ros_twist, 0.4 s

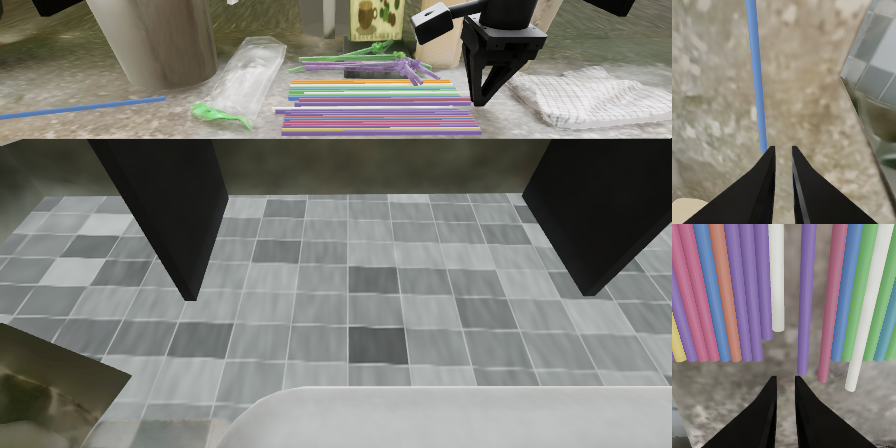R 514 -143 19, 0 0 -100, 100 2 0, 11. L 446 510 54, 24 7 -97, -93 -26 -25, 10. Base. Camera 63 59 225, 70 0 -72, 0 -100 0

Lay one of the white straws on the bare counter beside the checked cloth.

right_twist: {linear: {x: -0.004, y: 0.005, z: -0.005}, angular: {x: 0.01, y: 0.01, z: 0.01}}
right_gripper: {position: 0.012}
left_twist: {linear: {x: 0.000, y: 0.000, z: 0.000}, angular: {x: 0.00, y: 0.00, z: 0.00}}
left_gripper: {position: 0.012}
cmd_vel: {linear: {x: 0.000, y: 0.000}, angular: {z: 0.000}}
